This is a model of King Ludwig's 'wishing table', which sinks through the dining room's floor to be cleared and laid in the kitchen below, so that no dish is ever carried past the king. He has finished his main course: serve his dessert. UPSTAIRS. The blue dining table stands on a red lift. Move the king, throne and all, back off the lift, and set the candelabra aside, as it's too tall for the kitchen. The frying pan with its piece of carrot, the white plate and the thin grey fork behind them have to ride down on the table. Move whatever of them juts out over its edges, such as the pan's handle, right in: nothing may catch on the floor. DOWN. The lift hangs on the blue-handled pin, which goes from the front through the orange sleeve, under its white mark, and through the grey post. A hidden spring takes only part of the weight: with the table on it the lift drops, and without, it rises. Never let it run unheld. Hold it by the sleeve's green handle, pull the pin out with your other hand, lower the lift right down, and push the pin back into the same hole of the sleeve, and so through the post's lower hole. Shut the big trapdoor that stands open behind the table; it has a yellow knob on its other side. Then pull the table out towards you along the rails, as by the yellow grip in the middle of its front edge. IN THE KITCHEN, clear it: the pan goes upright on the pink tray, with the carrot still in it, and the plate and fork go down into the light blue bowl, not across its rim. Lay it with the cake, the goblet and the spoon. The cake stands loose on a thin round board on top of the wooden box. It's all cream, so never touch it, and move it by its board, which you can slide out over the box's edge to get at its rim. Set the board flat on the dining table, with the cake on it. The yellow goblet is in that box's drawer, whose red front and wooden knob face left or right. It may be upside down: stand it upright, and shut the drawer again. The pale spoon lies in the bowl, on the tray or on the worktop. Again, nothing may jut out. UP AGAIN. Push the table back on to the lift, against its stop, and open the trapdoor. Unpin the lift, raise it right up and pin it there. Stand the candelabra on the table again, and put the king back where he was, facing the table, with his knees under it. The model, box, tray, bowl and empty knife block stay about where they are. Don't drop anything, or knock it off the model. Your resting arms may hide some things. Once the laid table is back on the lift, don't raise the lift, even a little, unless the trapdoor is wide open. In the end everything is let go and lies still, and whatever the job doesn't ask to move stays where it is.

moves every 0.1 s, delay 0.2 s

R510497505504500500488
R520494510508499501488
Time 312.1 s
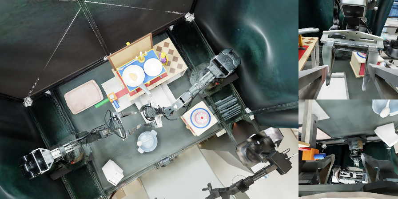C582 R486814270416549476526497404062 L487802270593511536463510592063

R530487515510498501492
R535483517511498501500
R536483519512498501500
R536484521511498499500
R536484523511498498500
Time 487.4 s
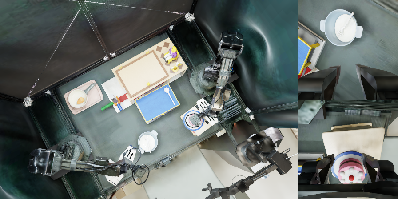C582 R576832278489599493551499414063 L477816228524594523548468581023

R519467503500495499500 L522504509494507487500
R523468500500491499500 L523505509495507486500
R527469497499487499500 L525506511497507485500
R527473497499487499500 L522505511497505487500
R524477498500488499500 L527507512499505485500
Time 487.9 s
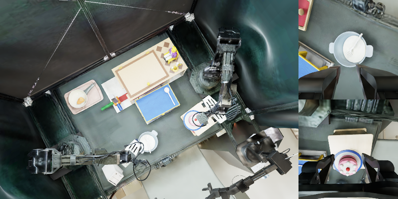C582 R583818280489599492557499418063 L488819232545589510553464577023

R521478497500490500500 L532510514500507482500
R516485498500492500500 L537512516503506480500
R509493499500495500500 L538511519505504480500
R504498499 L524509512503502487500
R503498499 L524508513506500487500
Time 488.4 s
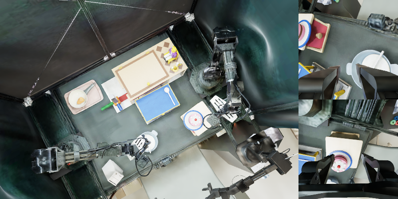C582 R591810279491599490568499426063 L502821236567574505551449569023

R503498499 L529510515509500485500
R503499499 L535511517513500483500
R503499499 L535511517515500484500
R502499499 L534509518517496486500
L534508518516493486500
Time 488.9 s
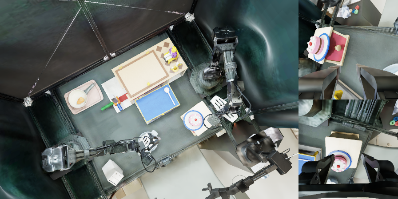C582 R591809279491599490568499427063 L516825241583555510541428557023

L534504515515492486500
L533502514517492486500
L532501513519492488500
L531500513519491488500
L529499512518489489500
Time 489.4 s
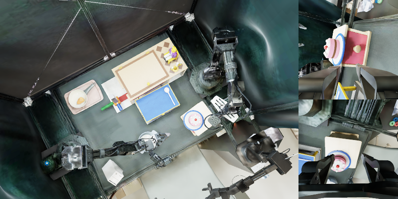C582 R591809279491599490569499427063 L528829248589536526525411538023

L527499512518488490500
L522498510517487491500
L517497508516487491500
L516497508512489492500
L515499507508492493500
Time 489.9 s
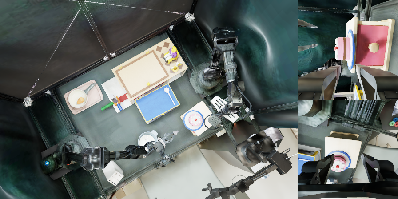C582 R591809279491599490569499427063 L541833253587512549509401509023

L511497507504494495500
L508499505502497496500
L507499505500498497500
L506499504
L505498504
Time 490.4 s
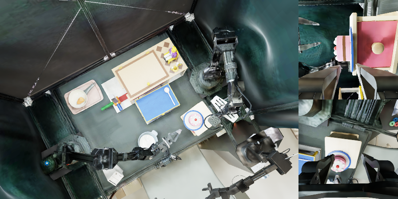C582 R591809279491599490569499427063 L546836255582502557503400499023

L505499504
L505499505
L504497506
L502495506
L502492506
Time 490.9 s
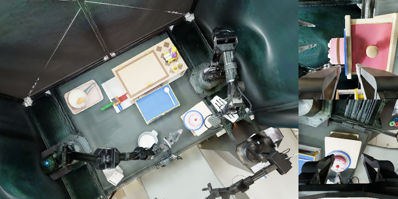C582 R591809279491599490569499427063 L548839255582502557503400499023

L501492506
L501491506
L500491507
L500491507
L500491506
L501492503
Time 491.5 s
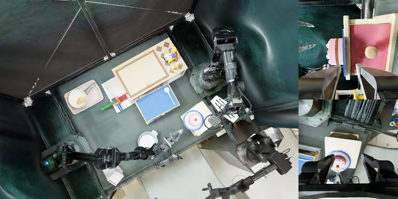C582 R591809279491599490569499427063 L549840256582502557503400499023

L501493501
L500494500
L500495500
L500495500
L500495499
L500496499
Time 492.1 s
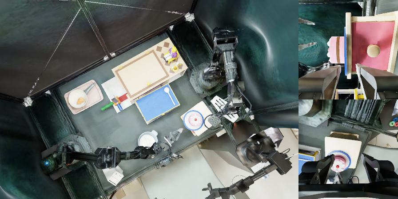C582 R591809279491599490569499427063 L549839257582501558502400499023

hold
hold
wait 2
L507502504
L513501509
L512503509
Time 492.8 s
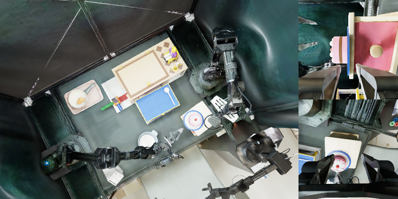C582 R591809279491599490569499427063 L549837257582500558501400499023

L510510510
L510513510501500503500
L508514506501500503500
L506513506
L505512507
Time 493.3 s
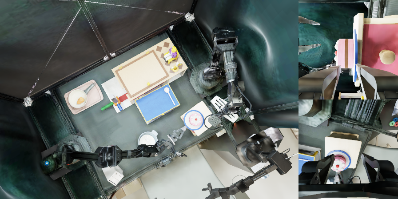C582 R591809279491599490569499427063 L554834260582499557499400499023

L504512506500500502490
L501512506500500503490
L500513504500500503494
L500512503
L500512502
